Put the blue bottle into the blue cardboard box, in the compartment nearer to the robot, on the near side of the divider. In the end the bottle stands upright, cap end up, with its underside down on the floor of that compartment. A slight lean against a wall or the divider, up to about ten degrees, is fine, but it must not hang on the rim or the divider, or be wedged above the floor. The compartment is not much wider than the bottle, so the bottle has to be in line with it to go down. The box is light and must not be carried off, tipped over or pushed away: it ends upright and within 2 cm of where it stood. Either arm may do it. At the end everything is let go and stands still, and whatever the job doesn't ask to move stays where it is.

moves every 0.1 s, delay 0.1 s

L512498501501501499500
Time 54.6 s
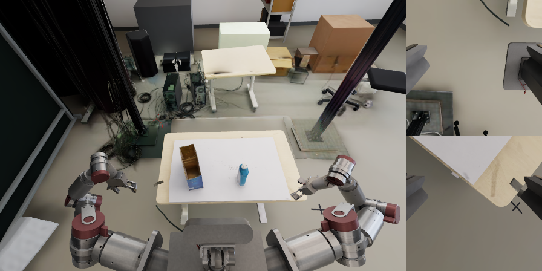C552 R625764359500595530576481561082e671719321 L390763356500600500600500502082e352715330

L524496501502503499500
L541493501505506497500e512489516
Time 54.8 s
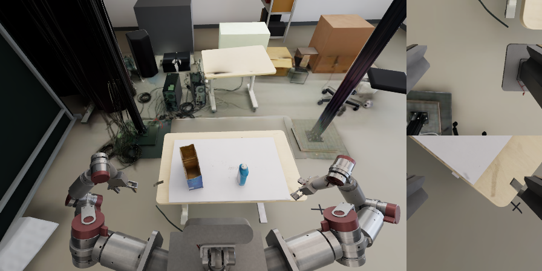C552 R625764359500595530576481561082e671719321 L392762356500600501600500503082e353715331

L554491503508507496500e516484521
L559489504510509496500
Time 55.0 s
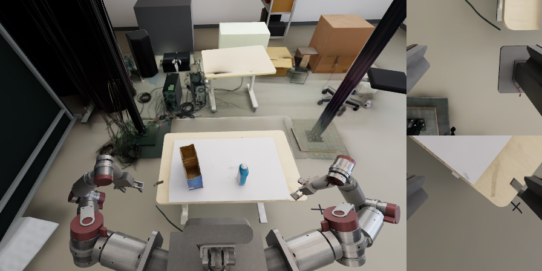C552 R625764359500595530576481561082e671719321 L402761357502600506600498499082e356713335

L566488505511511495500
L568488505512512494500e537490525
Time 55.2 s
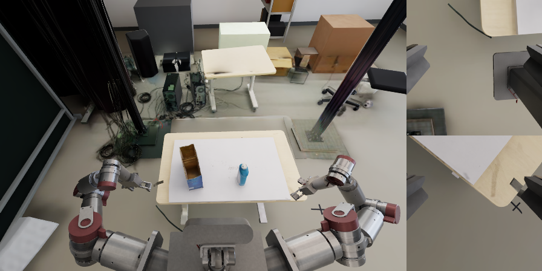C552 R625764359500595530576481561082e671719321 L415758358506599513600495493082e362711341

L568489505513512494500e537489521
L567489505513512494500
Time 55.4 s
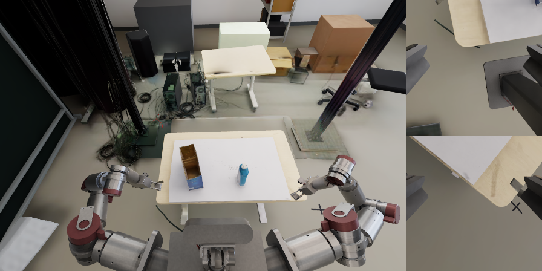C552 R625764359500595530576481561082e671719321 L429756359512597522598492484082e370709346

L568489505513513493500
L568490505514513493500
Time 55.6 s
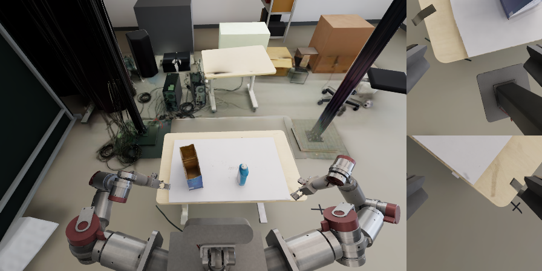C552 R625764359500595530576481561082e671719321 L443753361518594530596489475082e380709349

L569492504514513493500e570542490
L571495500513513492500e547525490
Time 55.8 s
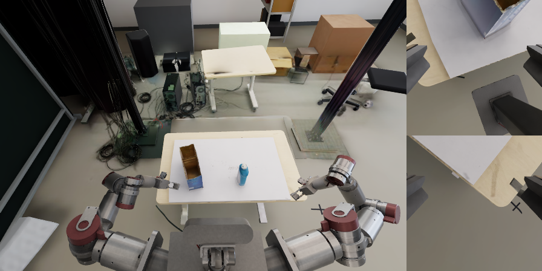C552 R625764359500595530576481561082e671719321 L457751364526588539593488464082e392714350

L570495502513513493500
L567495506514512493500
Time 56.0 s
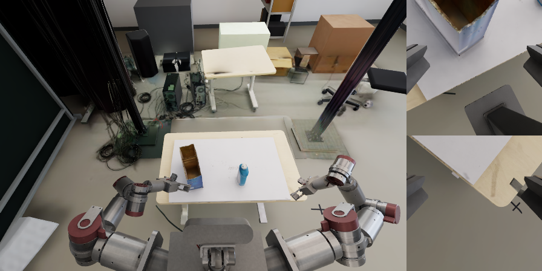C552 R625764359500595530576481561082e671719321 L473749364535582545588487454082e401719348

L566496507514511493500
L566498508513511494500
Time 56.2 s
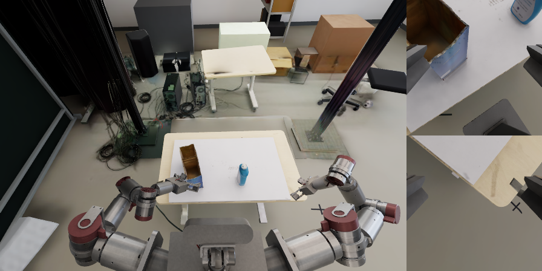C552 R625764359500595530576481561082e671719321 L487748367544575550583488445082e404720347

L566498510513511494500e515511491
L565500512512511494500e515512490
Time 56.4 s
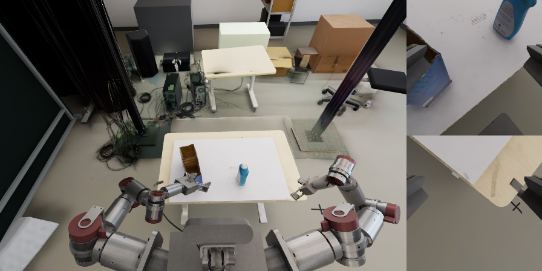C552 R625764359500595530576481561082e671719321 L501747370551567554578491437082e407721346

L565503511511510494500
L563506515511509495500
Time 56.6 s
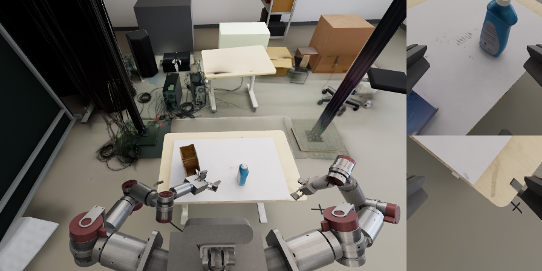C552 R625764359500595530576481561082e671719321 L515746373559560555572493431082e410723345

L563508517510508496500
L556511519507506497500
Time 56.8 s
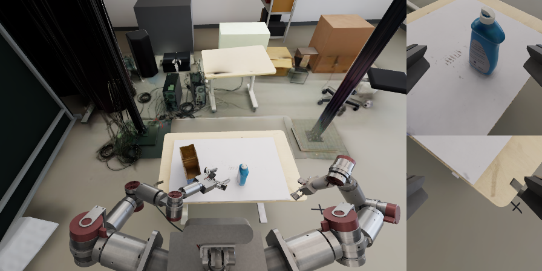C552 R625764359500595530576481561082e671719321 L529748377564553556567497426082e414723344

L549513518505505498500
L535513515503503499500
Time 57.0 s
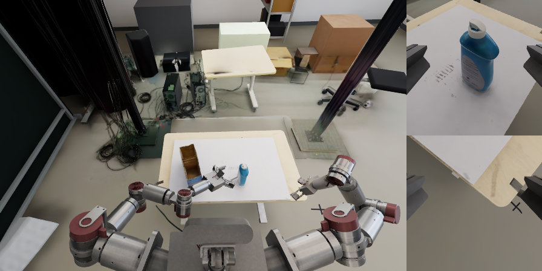C552 R625764359500595530576481561082e671719321 L540751381567549555564498423082e418723343

L523511510
L511506505
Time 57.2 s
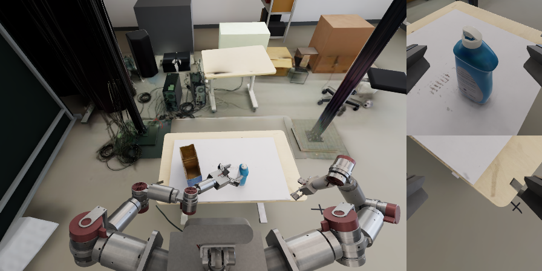C552 R625764359500595530576481561082e671719321 L546753385568548555563500422082e422723342

L504501500
hold
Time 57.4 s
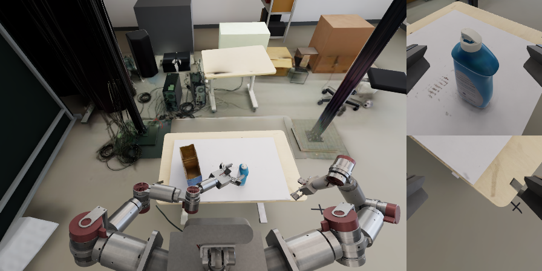C552 R625764359500595530576481561082e671719321 L548754386569548555563500422082e423723341

hold
L500502499
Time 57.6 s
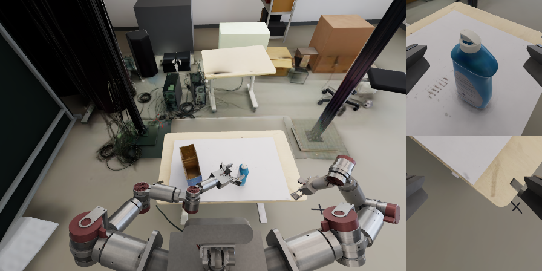C552 R625764359500595530576481561082e671719321 L548754386569547555563500422082e423722341

hold
L506505506
L511508512
L516511516500500500483
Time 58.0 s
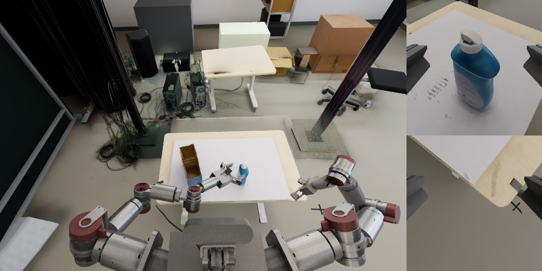C552 R625764359500595530576481561082e671719321 L550755388568548555563500422082e425722341

L519512519500500500483
L518511515500500500482
